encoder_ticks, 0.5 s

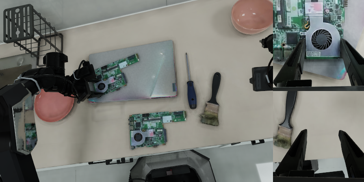R joints 7 88 -63 33 -7 14, 316 -315 158, 37 -5 -93, -14 -99 0, 44. L joints -8 135 -102 35 -33 68, 452 187 40, 11 -57 -82, -98 -20 1, 50. Camera 143 -42 720, 36 12 -93, -15 -97 -18
2128,3054,1335,2422,1964,2204,44,1962,3584,888,2451,1675,2824,50

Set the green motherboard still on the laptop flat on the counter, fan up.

2128,3054,1335,2422,1964,2204,44,1984,3500,957,2491,1665,2876,9
